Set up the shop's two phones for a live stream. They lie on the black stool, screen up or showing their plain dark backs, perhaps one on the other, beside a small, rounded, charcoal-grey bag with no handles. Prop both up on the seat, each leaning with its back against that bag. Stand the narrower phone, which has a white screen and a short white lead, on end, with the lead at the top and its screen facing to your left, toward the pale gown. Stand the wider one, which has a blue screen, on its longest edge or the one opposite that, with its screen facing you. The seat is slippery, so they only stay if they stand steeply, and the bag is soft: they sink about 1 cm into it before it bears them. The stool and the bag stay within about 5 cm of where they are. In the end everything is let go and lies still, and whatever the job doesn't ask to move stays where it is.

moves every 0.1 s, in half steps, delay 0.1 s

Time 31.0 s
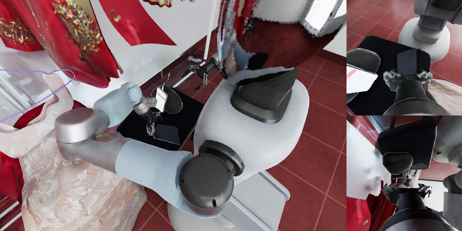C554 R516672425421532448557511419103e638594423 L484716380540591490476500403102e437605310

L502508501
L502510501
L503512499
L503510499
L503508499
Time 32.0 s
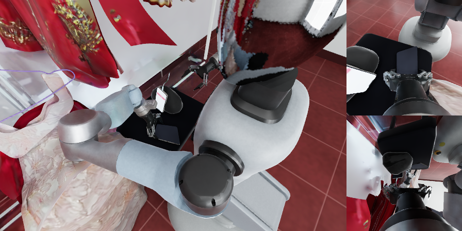C554 R516672425421532448557511419103e638594423 L484720380540591490476500403102e437607310

L502510501
L502510501
L500500500
hold
L500500500
hold
L502496496
L504492495
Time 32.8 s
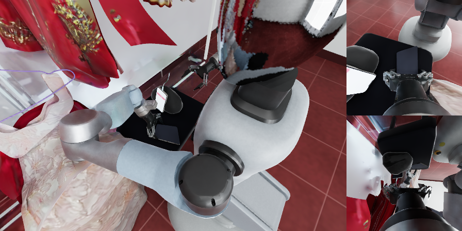C554 R516672425421532448557511419103e638594423 L484721380540591490476500403104e437608311

L504492495500500500460
L503496497500500500460
L503498499500500500460
L503498499501500498460
L502498501501500498460
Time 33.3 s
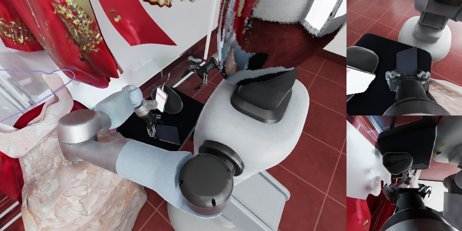C554 R516672425421532448557511419103e638594423 L484720379540591490477500403093e437607310

L502500501500500500460
L504500502
hold
hold
hold
R500500500500500500460 L502482501
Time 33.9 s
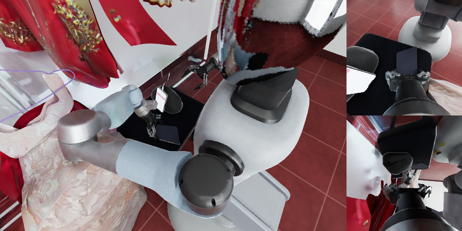C554 R516672425421532448557511419103e638594423 L484720379540591491477500403093e437606310

R500500500500500500460 L502466501
R500500500500500500460 L501440503
R500500500500500500468 L502424501
R500500500500500500480 L507410505501488494490
R500500500500500500490 L509406504498474488490
